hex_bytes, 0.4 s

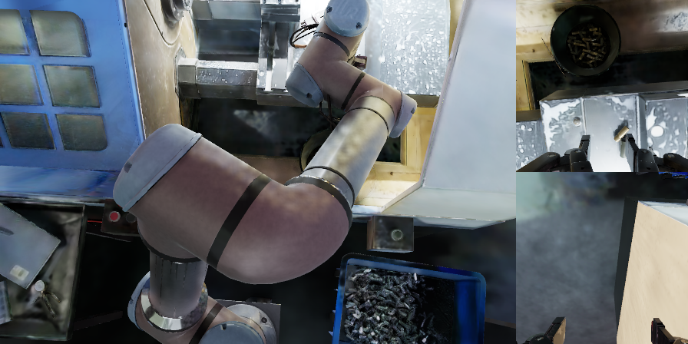R 760 616 178, 3 88 48, -100 1 5, 87. L 127 982 472, 3 99 14, -99 1 17, 40. Camera 1351, -5 97 22, 100 5 0

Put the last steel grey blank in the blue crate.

8008008008008008000118008028008008008008AA
